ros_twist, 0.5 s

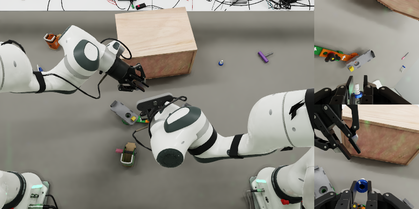R 302 -22 202, 74 8 -67, 23 -96 14, 24. L 373 24 211, -19 -69 -69, 50 -68 54, 23. Camera -60 -3 1028, 40 -3 -92, -3 -100 2

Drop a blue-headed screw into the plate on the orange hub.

right_twist: {linear: {x: -0.012, y: -0.066, z: -0.089}, angular: {x: -0.11, y: 0.66, z: -0.22}}
right_gripper: {position: 0.000}
left_twist: {linear: {x: 0.001, y: 0.050, z: 0.006}, angular: {x: 0.00, y: -0.01, z: 0.01}}
left_gripper: {position: 0.023}
